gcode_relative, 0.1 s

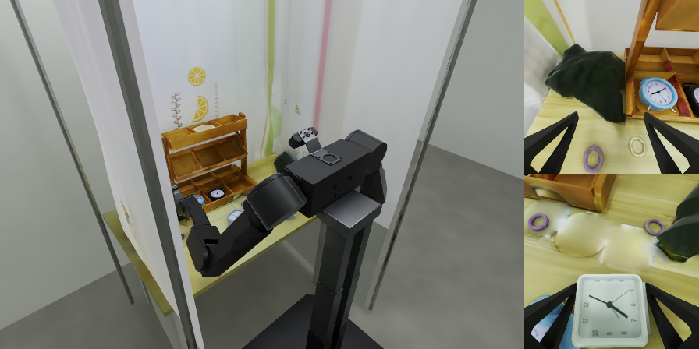R 542 -284 31, 64 11 -76, 16 -99 -1, 99. L 732 224 110, 79 -2 -61, -3 -100 0, 97. Base. Camera -350 650 1045, 62 -54 -56, -65 -76 0

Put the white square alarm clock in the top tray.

T1 G91 G1 X-1.0 Y1.2 Z-1.9 A0.0 B0.1 C0.5 S62.2
T2 G91 G1 X0.0 Y0.0 Z0.0 A0.0 B0.0 C0.0 S97.6
